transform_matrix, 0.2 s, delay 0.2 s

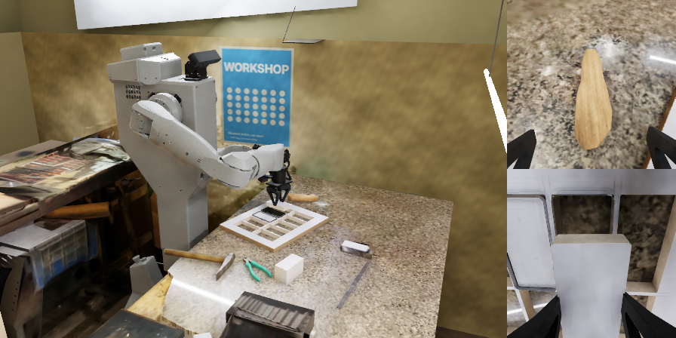R 422 96 74, 2 -10 -100, 36 93 -8, 47. L 404 295 91, 74 16 -65, 21 -98 0, 90. Base. Head -6 50. Camera 983 -1589 873, -35 87 -34, 93 37 0
right matrix: -0.933 0.360 0.017 0.422 0.357 0.929 -0.096 0.096 -0.051 -0.084 -0.995 0.074; gripper: 0.047
left matrix: 0.634 0.213 0.743 0.404 0.136 -0.977 0.164 0.295 0.761 -0.003 -0.649 0.091; gripper: 0.090
base: 0.000 0.000 0.000
head: -0.106 0.872

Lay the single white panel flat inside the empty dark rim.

right matrix: -0.933 0.360 0.020 0.413 0.357 0.930 -0.093 0.096 -0.052 -0.080 -0.995 0.066; gripper: 0.027
left matrix: 0.634 0.213 0.743 0.404 0.136 -0.977 0.164 0.295 0.761 -0.003 -0.648 0.091; gripper: 0.089
